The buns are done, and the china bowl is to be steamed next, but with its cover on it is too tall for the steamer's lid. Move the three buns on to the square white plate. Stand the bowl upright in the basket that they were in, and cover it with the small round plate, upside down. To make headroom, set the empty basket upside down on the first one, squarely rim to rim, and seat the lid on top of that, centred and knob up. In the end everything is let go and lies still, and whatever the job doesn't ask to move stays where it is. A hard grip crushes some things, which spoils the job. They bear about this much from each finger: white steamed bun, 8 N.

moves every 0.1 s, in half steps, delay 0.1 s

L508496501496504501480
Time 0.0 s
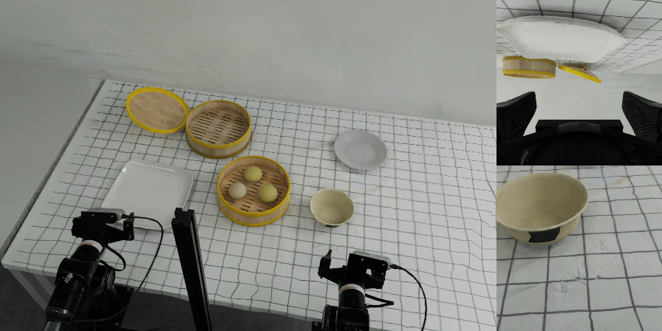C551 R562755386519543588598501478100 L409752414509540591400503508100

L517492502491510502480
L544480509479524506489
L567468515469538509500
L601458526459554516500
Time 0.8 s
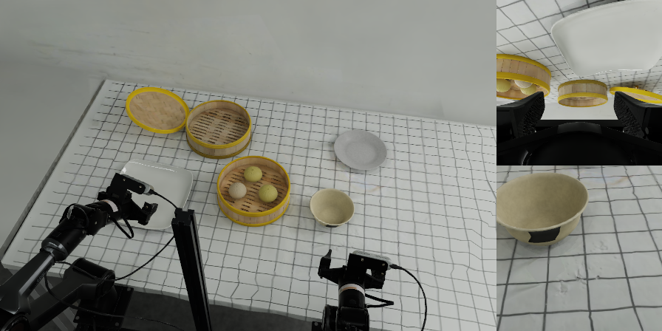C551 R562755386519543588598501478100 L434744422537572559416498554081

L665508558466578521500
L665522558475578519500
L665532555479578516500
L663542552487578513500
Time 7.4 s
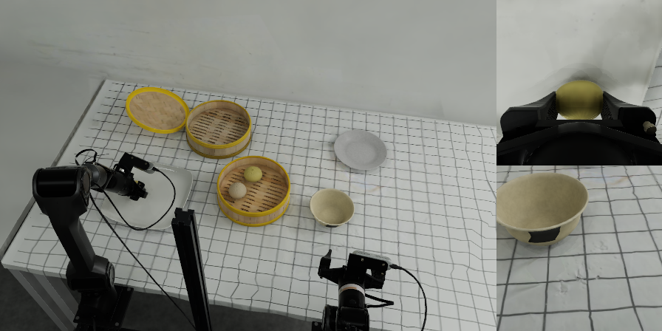C551 R562755386519543588598501478100 L412779454518586547410495543047

L490504497
L493502498
hold
hold
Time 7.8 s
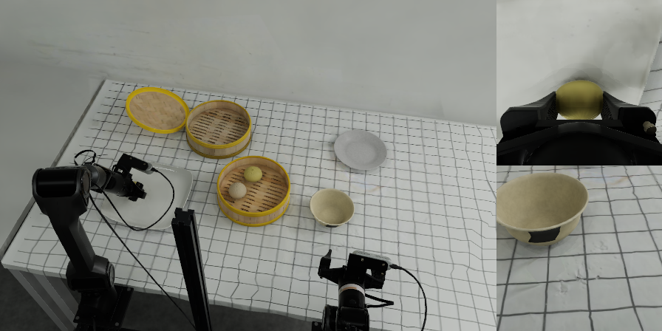C551 R562755386519543588598501478100 L411780454517587547410495542047

hold
hold
L500500500500502500526
L500500500500500500526
L500500500500500500516
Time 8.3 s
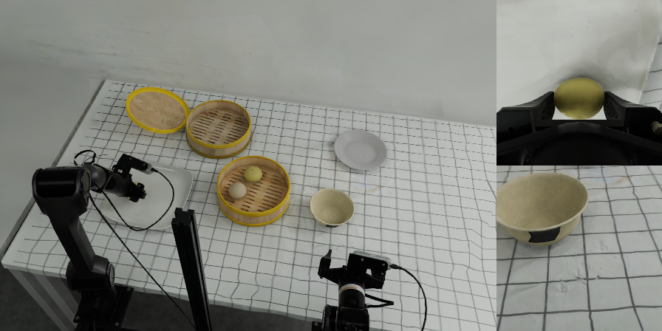C551 R562755386519543588598501478100 L411780454517587547410494543070

hold
hold
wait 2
L503494500
L503490500
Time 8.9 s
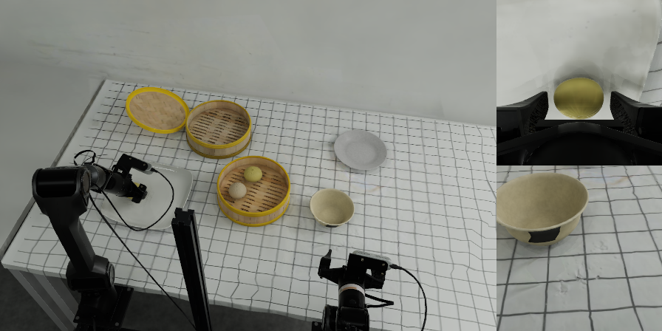C551 R562755386519543588598501478100 L411780454517587547409495542072

L507474502500502500500
L509458506501506502500
L535442516502518499500
L563436520500528497500
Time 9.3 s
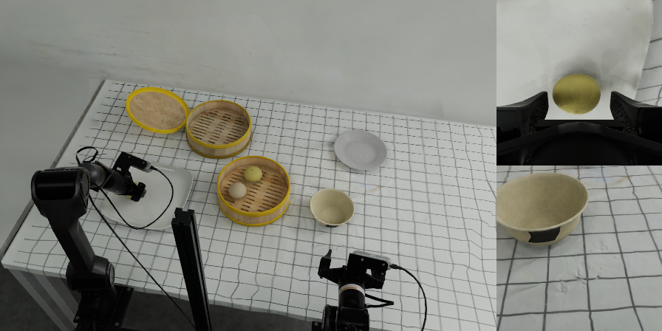C551 R562755386519543588598501478100 L411776454516587546410494544072

L606442520498546497500
L633450519495558496500
L654460508492568499500
L664474498489572498500
